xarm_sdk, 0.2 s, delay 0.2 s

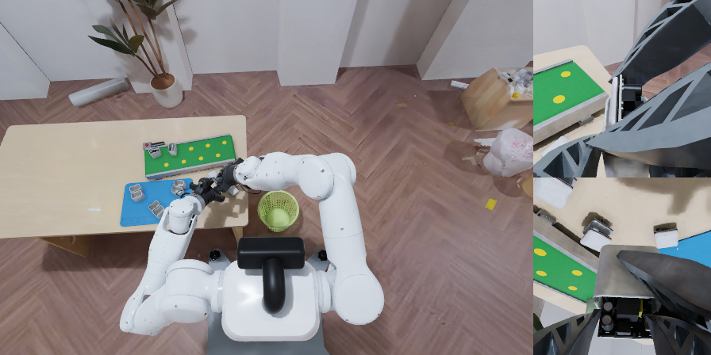R 458 201 190, 33 62 -71, -90 44 -4, 37. L 450 206 151, 78 -38 -50, -43 -90 1, 30. Camera -83 3 1227, 46 1 -89, 0 -100 -1
right.set_servo_cartesian([458.4, 200.9, 189.7, -176.5, 44.5, -113.5])
right.set_gripper_position(370)
left.set_servo_cartesian([449.8, 205.5, 150.7, 178.6, -60.0, -24.4])
left.set_gripper_position(298)

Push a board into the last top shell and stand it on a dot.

right.set_servo_cartesian([458.1, 200.0, 189.8, -176.7, 44.8, -114.1])
right.set_gripper_position(493)
left.set_servo_cartesian([449.7, 205.5, 150.6, 178.6, -60.0, -24.4])
left.set_gripper_position(232)
